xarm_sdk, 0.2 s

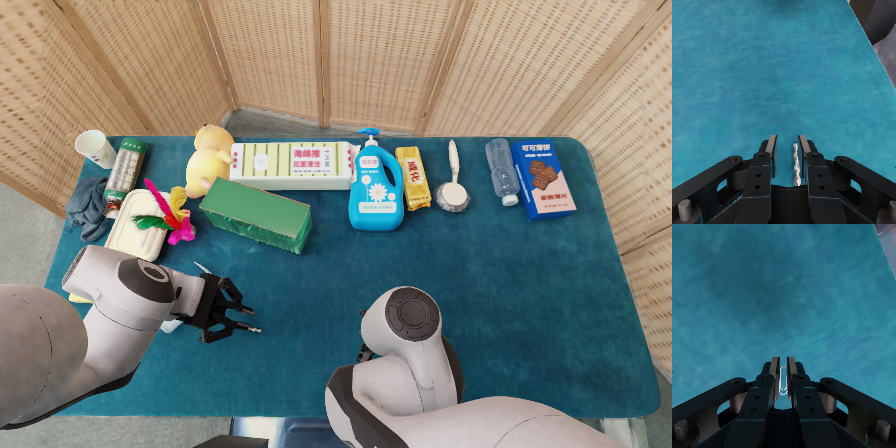R 327 -66 73, 1 6 -100, -89 46 2, 7. L 343 207 78, -7 -62 -78, -99 10 0, 19. Camera 239 2 871, 39 3 -92, 8 -100 0
right.set_servo_cartesian([327.0, -65.9, 72.7, 178.7, 3.5, -117.4])
right.set_gripper_position(74)
left.set_servo_cartesian([343.1, 207.3, 78.0, 179.7, -38.5, -95.6])
left.set_gripper_position(192)

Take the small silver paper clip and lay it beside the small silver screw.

right.set_servo_cartesian([329.0, -38.3, 79.6, 178.4, 5.2, -114.2])
right.set_gripper_position(0)
left.set_servo_cartesian([343.3, 192.3, 87.7, 180.1, -38.0, -95.8])
left.set_gripper_position(190)
